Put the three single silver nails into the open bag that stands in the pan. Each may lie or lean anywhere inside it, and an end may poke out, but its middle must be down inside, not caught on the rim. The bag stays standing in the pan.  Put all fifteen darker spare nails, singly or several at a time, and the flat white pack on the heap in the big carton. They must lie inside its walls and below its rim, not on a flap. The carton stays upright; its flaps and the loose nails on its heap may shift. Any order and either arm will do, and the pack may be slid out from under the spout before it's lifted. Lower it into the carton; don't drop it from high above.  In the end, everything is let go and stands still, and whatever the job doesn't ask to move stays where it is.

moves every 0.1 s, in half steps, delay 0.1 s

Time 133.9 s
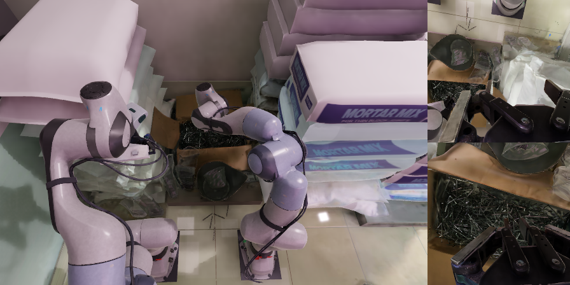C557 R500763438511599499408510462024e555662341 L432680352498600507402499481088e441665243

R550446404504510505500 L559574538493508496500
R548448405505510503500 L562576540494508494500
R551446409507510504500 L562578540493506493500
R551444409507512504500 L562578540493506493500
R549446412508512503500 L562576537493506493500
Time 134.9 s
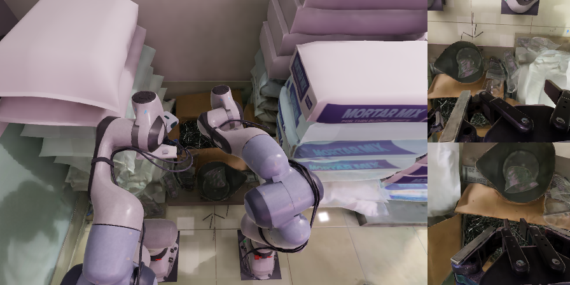C557 R516742412508600500404508474024e549649301 L451708364500600497400500493088e440660250

R542438415506512506500 L561576534493506493500
R539438416506512509500 L561578531492506495500
R538436415506512509500 L563578528492506495500
R537438417506510509500 L561578527492506495500
R534438417506510509500 L562580523492506495500
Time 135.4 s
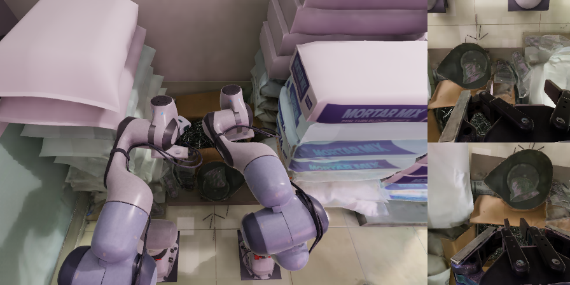C557 R525730400508600501402508482024e546650283 L461722370501600491400501498088e440656258

R533438419506510509500 L561582520492506495500
R531438422508510510500 L559582516492506495500
R528438423507510512500 L557584510492506495460
R528438423507510512500 L558584506492506495460
R527438425507510512500 L557584500492504495460
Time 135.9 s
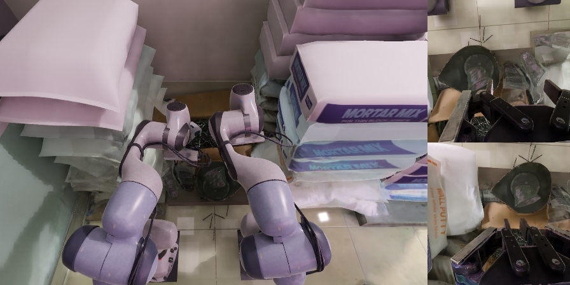C557 R533717388508600502401509489024e545654269 L470737373501599486400502504078e440652267

R525438428507508512500 L555584492492504495460
R522436429507508512500 L552586486490504496466
R520434432509508513500 L550584482490504496472
R520430432509508513500 L546584472490504496485
R520426435507508512500 L542584463492504495500
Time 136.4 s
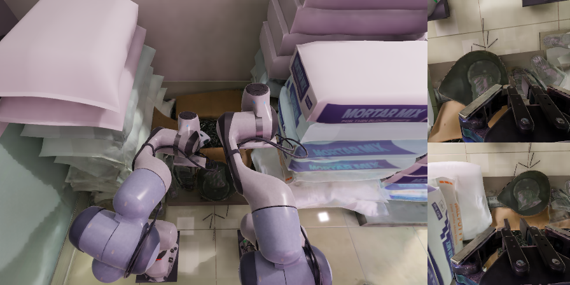C557 R540705377507600503400507497024e544659258 L479753371501598480400503509019e441650276

R521428437508506510500 L539580458493504496500
R524426440508508510500 L535580453493506496500
R527428439507508507500 L532580449492506497500
R531428439507508507500 L532578449492506497500
R535428442507510504500e508520469 L531580451492506497500
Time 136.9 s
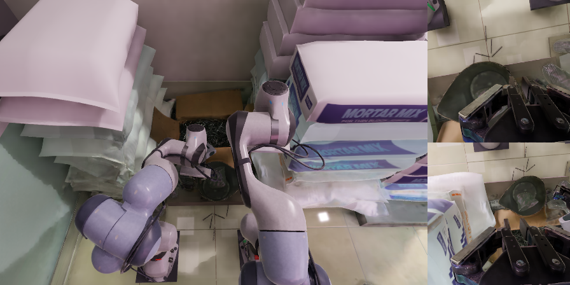C557 R545691366504600505400504503024e545663251 L484768363500597474401504514019e442649282

R536426440507510504500 L531582451490506496500
R535428442507510504500 L531582451492504495500
R532428442507510504500 L531584451496502495500
R532428442507512504500 L530584453500502496500
R531430444507512504500 L528584452504500498500
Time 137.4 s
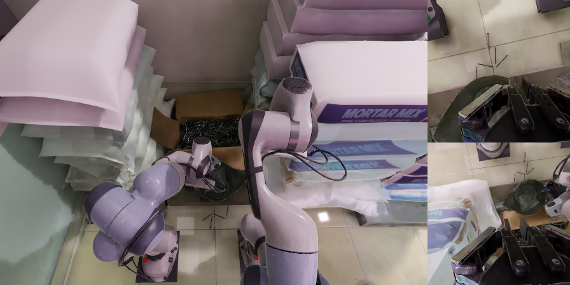C557 R552678355503600507400502509024e545665248 L489783354500595470402505518019e444648289

R526444455507510504500 L527582451506498499500
R520458465507508504500 L527584451506496499500
R514470474505506503500 L526582452507496497500
R508484484503504502500 L524584451507496497500
R504492490 L524586451506496499500
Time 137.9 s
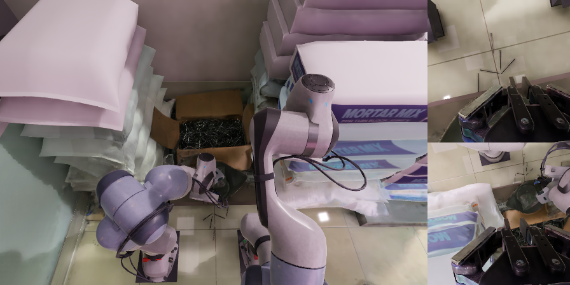C557 R557668348502600508401501514024e546666248 L494799345500596474402505519019e447649297

R502498494 L524586451506496499500
R500500496 L524588451506496499500
R500500496 L522590455506496499500
R500500496 L519590455504498500500
R500500496 L516596463509498501500
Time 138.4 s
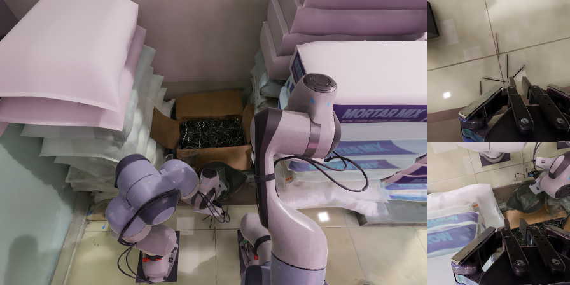C557 R557668348502600509401501515024e546666247 L499814337501598478402505519019e454652311

L512596470513498501500
L507584478514498500500
R496502500 L501576484516498501500
R497504501 L498562492516498501500
R496504502 L498550499518500502500
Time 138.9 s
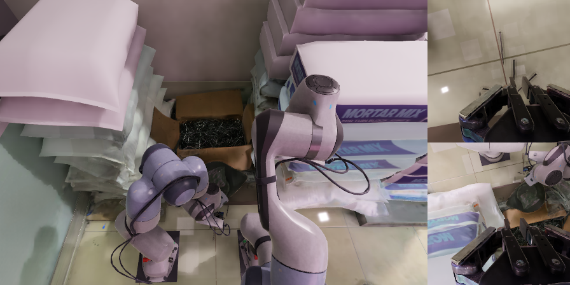C557 R558667347502599510401501515024e546666247 L501830332500599486402503518019e467662326

R496506502 L501540503516500501500
R496506502 L504534505514498500500
R496504502 L503522507510498499500
R496504502 L501520510507496500500
R496502502 L500518512507496500500
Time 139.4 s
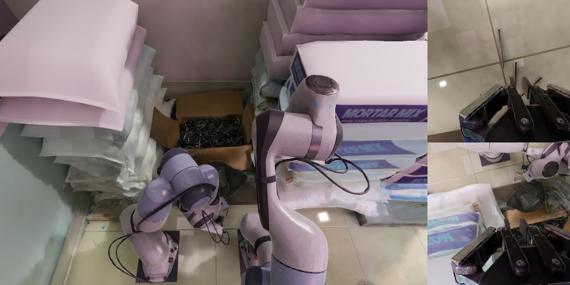C557 R558668347502600509401501515024e546666247 L501837331500600494402501520019e479668325

R496500502 L500518512507496500500
R496500502 L499520509510496499500
R496500502 L498522506510496499500
L500518504507496500500
L500512504504496500500
